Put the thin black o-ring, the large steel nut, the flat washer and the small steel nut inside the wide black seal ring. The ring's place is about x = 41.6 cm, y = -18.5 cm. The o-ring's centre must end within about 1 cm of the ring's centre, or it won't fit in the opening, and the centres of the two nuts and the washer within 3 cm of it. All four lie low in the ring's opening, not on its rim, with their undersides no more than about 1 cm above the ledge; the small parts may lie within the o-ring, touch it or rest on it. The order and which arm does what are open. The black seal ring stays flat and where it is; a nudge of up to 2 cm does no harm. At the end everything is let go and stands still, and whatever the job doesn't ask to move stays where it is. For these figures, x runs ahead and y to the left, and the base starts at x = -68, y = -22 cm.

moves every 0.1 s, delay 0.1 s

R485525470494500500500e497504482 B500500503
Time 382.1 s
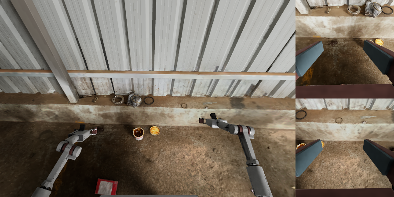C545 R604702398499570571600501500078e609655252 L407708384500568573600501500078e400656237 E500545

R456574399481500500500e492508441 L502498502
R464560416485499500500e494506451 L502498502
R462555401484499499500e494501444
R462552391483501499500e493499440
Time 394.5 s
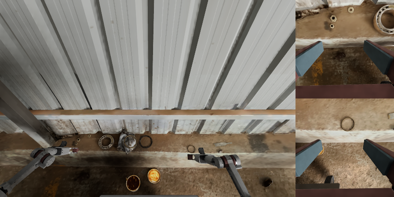C545 R578731348500588547600501499078e601654226 L372731359500589546600501498078e353639239 E500545

B520499499
B519499499
B519499499
B519499499
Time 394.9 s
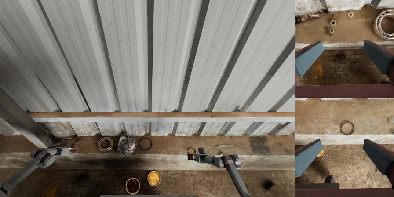C545 R578732349500588547600501499078e601655227 L372731360500589546600501497078e353640240 E500545

B519499499
B514499500
B509500500
hold
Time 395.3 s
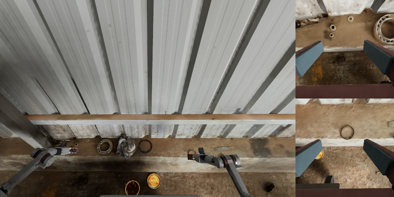C546 R579737342499588547600501499078e603660221 L373737353500589546600501498078e356645232 E500545

hold
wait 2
R501504502499500500500e500501505
R503515507496500500500e499502516
R505527513493500499500e497503531
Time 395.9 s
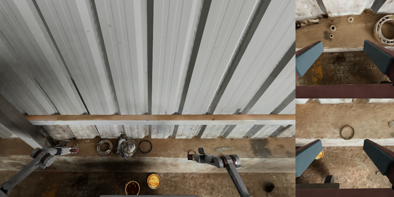C546 R580739342499589545600501499078e603660223 L373737352500589546600501498078e356645232 E500545

R506532518491500499500e496502541
R506533520490500500500e496500548
R505530519489500501500e496497549
R505525515490500500500e497495545
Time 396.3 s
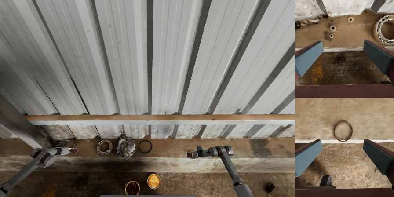C546 R583753349500595532600500499078e602660239 L373737352500589546600501498078e356645232 E500545

R503516514493500500500e498495537
R501509509495500501500e498496523
R500503504e499498510
hold
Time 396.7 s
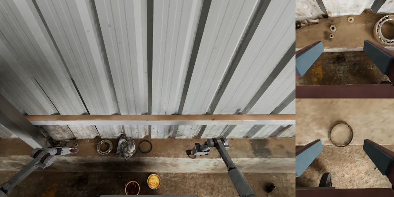C546 R584759353499598522600501499078e601658252 L373737352500589546600501498078e356645232 E500545

hold
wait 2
L499503504e503502504
L498511515500499500500e511507513
L499520528501498500500e521511525
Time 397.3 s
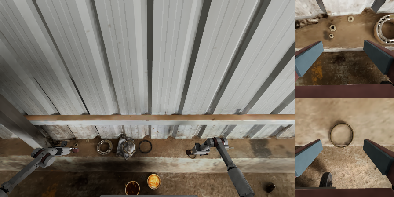C546 R584759353499598522600501499078e601658253 L373739353500589545600501499078e357646234 E500545

L503525538e529514536
L509527541e534512543
L517525544e537509547
L522520540e535505544
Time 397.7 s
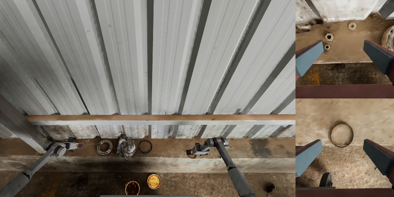C546 R584759353499598522600501499078e601658253 L375750368499589545600501500078e369650248 E500545

L521516529499501499500e527501536
L516508520e518500524
L507502509e507500509
L502500502
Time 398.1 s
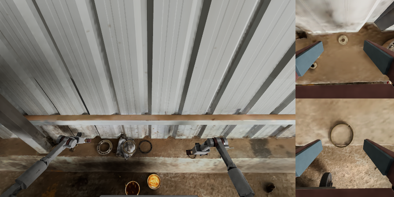C546 R584759353499598522600501499078e601658253 L382755379500589545600500499078e379652261 E500545

hold
hold
hold
R500502502500500500491 L500502502500500500460
R500504503500500500491 L500504503500500500460
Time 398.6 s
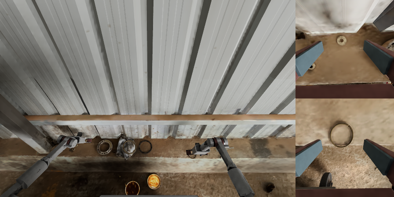C546 R584759353499598522600501499077e601658253 L382756379500589545600500499074e379652261 E500545

R500504504500500500493 L500504503500500500468
R499504503 L500504503500500500487
R499504503 L500504503
R499504502 L500503503
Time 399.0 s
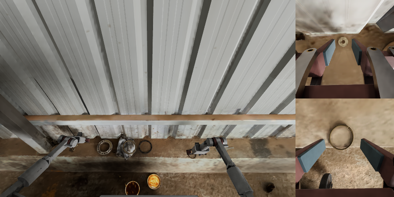C546 R584761354499598522600501499069e600658255 L381757380500589545600501499036e380651263 E500545

R500503502 L500502503
R499503502 L501502503
R499503503 L501503503
R500503503 L500503503
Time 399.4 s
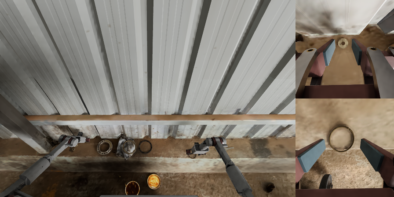C546 R584762355499598522600501499069e600658256 L381758381500589545600501499036e381651265 E500545

R500503503 L500503502
R499504503 L500503503
R499504503 L500504503
R499503502 L500503503
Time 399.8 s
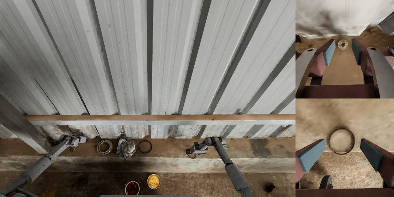C546 R584764357499598522600501499069e600657258 L381760382500589545600501499036e381650267 E500545

R500502502 L501502502
hold
hold
hold
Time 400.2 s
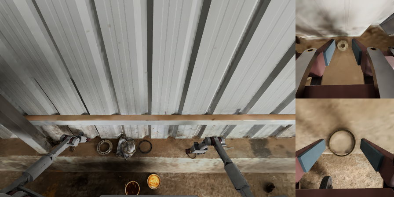C546 R584765357499598522600501499069e599657259 L381760383500589545600501499036e382650268 E500545

hold
R500502500 L499501502500500500489
R500503500 L498501504500500500489
R499503500 L499501503500500500493
R499503501 L500503501
R499504501 L500504500
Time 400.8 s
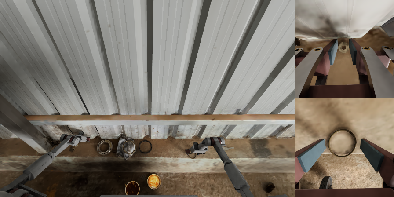C546 R584766357499598522600501499069e599657260 L381761384500589545600501499025e382649270 E500545

R499504501 L500504500
R500502500500500500487 L500502500500500500483
R500500500500500500487 L500501500500500501483
R499500500500500500491 L500501499500500501486
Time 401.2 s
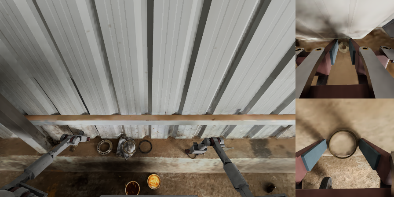C546 R583766358499598522600501499062e599657260 L381761385500589545600501500022e382649270 E500545

R499500499 L501501499500500500488
R500498499 L500501499500500500488
L500501499500500500488
R500500500500500500492
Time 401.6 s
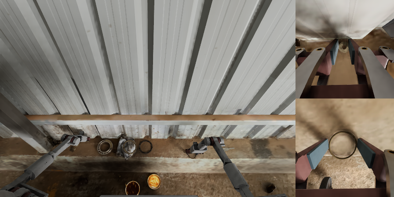C546 R583766358499598522600501499059e599657260 L381761385499589546600501499021e383649270 E500545

R500499500500500500492 L500500500
R500499500500500500487
R500500500500500500487 L500499500
R500497500500500500488 L500496496
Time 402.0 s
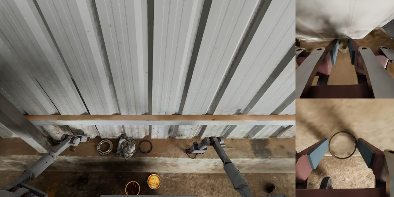C546 R583765358499598522600501499058e599657260 L381761385499589546600501500021e383649270 E500545

R500493500 L500493494
R500489502 L500491494
R500487503 L500488495
R500486504 L499486496
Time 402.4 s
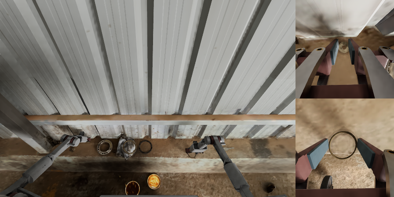C546 R582762358499598522600501500058e599657259 L383758383500589546600500499021e382651266 E500545

R500487504 L499487496
R501492503 L499492498
R501497501 L500498499
hold
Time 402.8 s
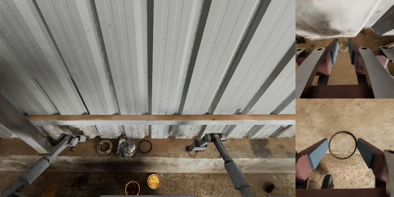C546 R582758359499598522600501500058e599657259 L383754382500589546600500499021e380651263 E500545

hold
hold
hold
R497500500500500500507 L505498500500500500507
R494500501 L511497499
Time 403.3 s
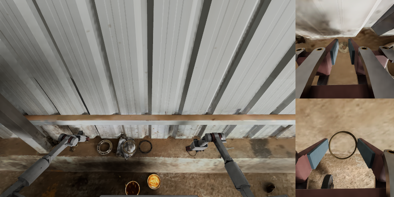C546 R582758359499598522600501500058e599657259 L383754381500589546600501499021e380651263 E500545

R495500501 L511497499
R494500501 L512497499
R493500501 L513497499
R495500501501499500500 L511497499
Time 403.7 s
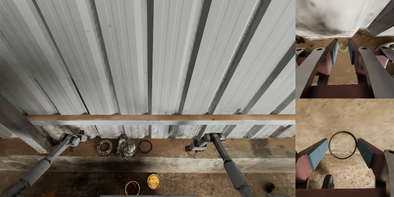C546 R581758359499598522600501499059e598657259 L386752381499589546600501499021e382652262 E500545

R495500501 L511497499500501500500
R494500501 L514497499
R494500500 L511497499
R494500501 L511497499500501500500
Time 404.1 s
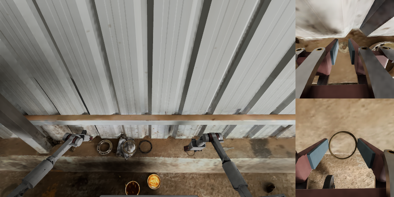C546 R579758360499597522600501500059e597657259 L391751381500589546600501498021e384653261 E500545

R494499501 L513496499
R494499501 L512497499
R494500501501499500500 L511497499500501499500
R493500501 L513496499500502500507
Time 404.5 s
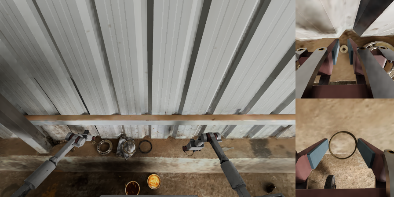C546 R576758360499597523600501500059e596657260 L396749380500589546600501498018e386654260 E500545

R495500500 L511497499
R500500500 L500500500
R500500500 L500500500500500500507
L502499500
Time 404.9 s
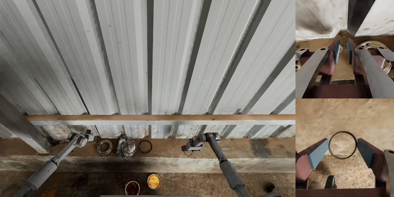C546 R575758360499597523600501501059e595657260 L399749380501589546600501496015e387654259 E500545

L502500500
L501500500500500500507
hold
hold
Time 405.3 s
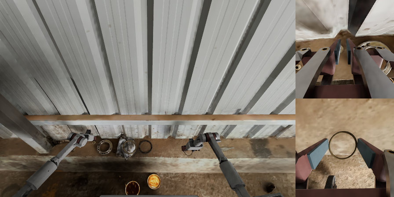C546 R575758360499597523600501501059e595657260 L399749380501589546600501496012e387654259 E500545

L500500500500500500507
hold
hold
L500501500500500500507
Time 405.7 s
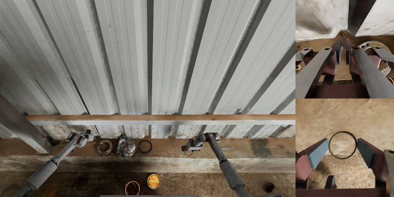C546 R575758360499597523600501501059e595657260 L399748380501589546600501496008e387654259 E500545

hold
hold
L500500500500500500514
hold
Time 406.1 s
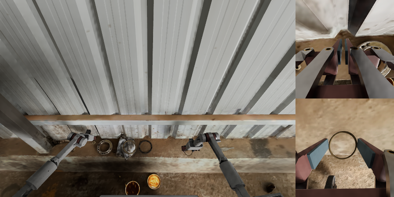C546 R575758360499597523600501501059e595657260 L399748380501589546600501496008e387654259 E500545

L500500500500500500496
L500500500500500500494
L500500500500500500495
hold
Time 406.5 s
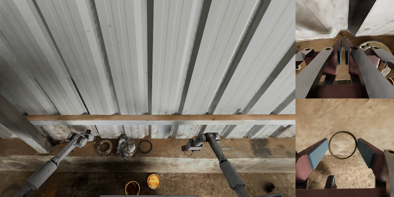C546 R575758360499597523600501501059e595657260 L399748380501589546600501496007e387654259 E500545

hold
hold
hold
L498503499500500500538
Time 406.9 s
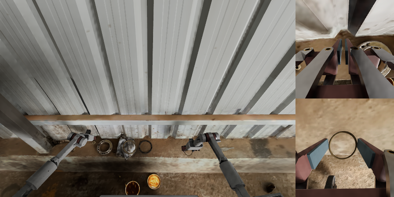C546 R575758360499597523600501501059e595657260 L399748380501589546600501496006e387654259 E500545

L497506497500499500538
L497506497500499500527
L498506498500500500509
L498505498
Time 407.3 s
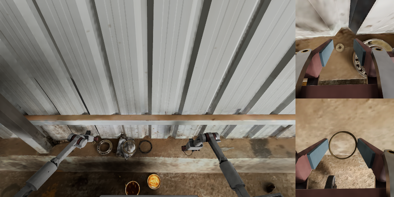C546 R575758360499597523600501501059e595657260 L398750379500589545600502497043e387654259 E500545

L497504498
L498503498500499500500
L498503498
L499504499
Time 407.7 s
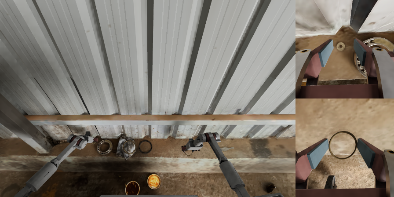C546 R575758360499597523600501501059e595657260 L397752378500589545600502497044e387655259 E500545

L498504498
L498504498
L498504498500499499500
L498504498
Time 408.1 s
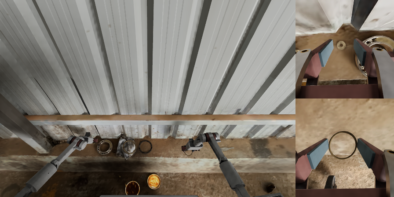C546 R575758360499597523600501501059e595657260 L397753378500589545600501498044e387655258 E500545

L498504499
L498504498
L498504498
L498503499
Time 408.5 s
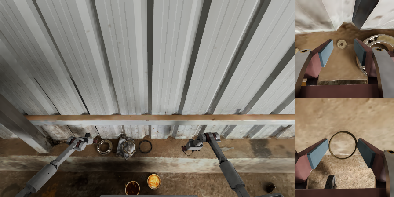C546 R575758360499597523600501501059e595657260 L396755377500589546600501498044e387655258 E500545

hold
hold
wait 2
L500502501500499500495
L500503502500499500495
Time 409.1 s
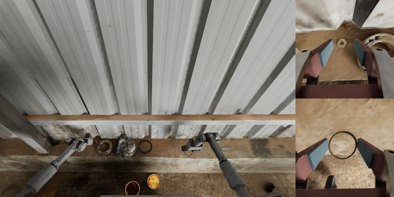C546 R575758360499597523600501501059e595657260 L396756376500589545600501498044e387655258 E500545

L499504502500500500494
L500503503
L500504503
L500503503
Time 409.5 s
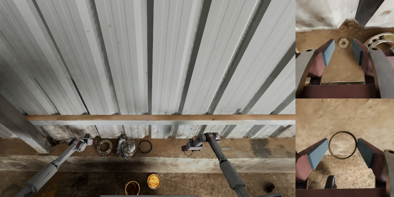C546 R575758360499597523600501501059e595657260 L395758377500589545600501499038e387655259 E500545

L499503502
L500504502
L500504502
L500503503
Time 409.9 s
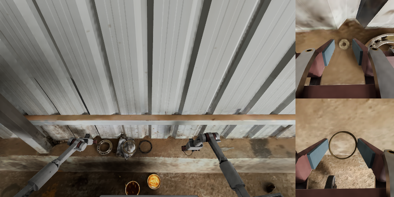C546 R575758360499597523600501501059e595657260 L395759378500589545600501499038e388654261 E500545

L499503503
L500504502
L500502501
hold
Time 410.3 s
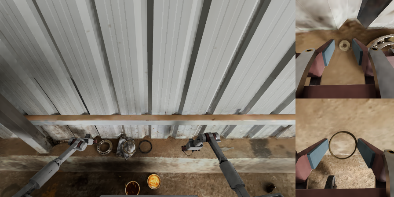C546 R575758360499597523600501501059e595657260 L394760379500589545600501499038e388654262 E500545

hold
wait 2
L502501502500500500486
L503501504500500500486
L502502503500500500492
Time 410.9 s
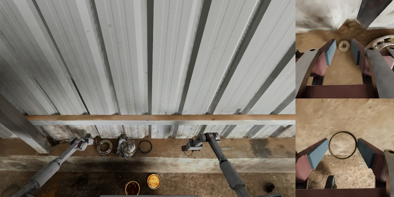C546 R575758360499597523600501501059e595657260 L395761379500589545600501499028e389654263 E500545

L501503501
L500504500
L500504500
L500502500500500500485
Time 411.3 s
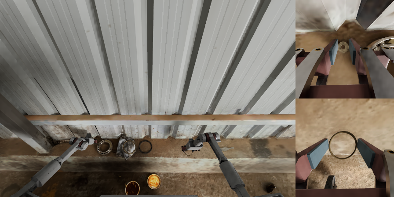C546 R575758360499597523600501501059e595657260 L395762381500589546600501499023e389653264 E500545

L500500500500500500485
L500501499499500500489
L500501500500500500491
L500501500500500500491
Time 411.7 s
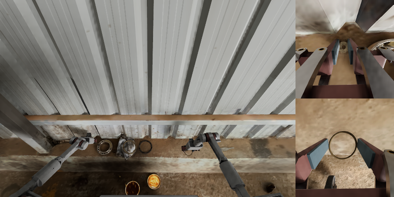C546 R575758360499597523600501501059e595657260 L395761381500589546600500499018e390653265 E500545

L500501499499500500491
L500500500
L500499500
hold
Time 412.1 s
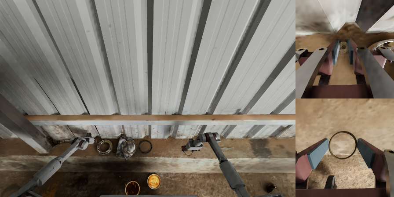C546 R575758360499597523600501501059e595657260 L395761381500589546600500499018e390653265 E500545

hold
L500496497
L500493494
L500490494
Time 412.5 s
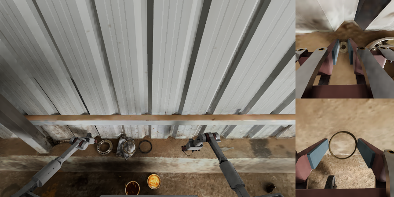C546 R575758360499597523600501501059e595657260 L397761380501589545600500499018e389654264 E500545

L500487495
L500486496
L500487496
L500492498
